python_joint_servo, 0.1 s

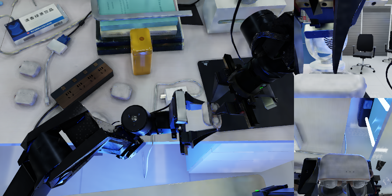R joints 8 83 81 -86 -23 97, 233 -200 174, -7 36 -93, -100 -4 6, 32. L joints -55 136 65 91 39 -11, 218 -200 136, -9 -96 26, -100 10 1, 59. Camera 21 -2 688, 43 -7 -90, -11 -99 3
right.servo_j([0.147, 1.444, 1.415, -1.506, -0.393, 1.693])
right.gripper.move(0.032)
left.servo_j([-0.960, 2.370, 1.132, 1.595, 0.686, -0.197])
left.gripper.move(0.059)

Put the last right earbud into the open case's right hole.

right.servo_j([0.146, 1.444, 1.415, -1.506, -0.393, 1.691])
right.gripper.move(0.038)
left.gripper.move(0.019)
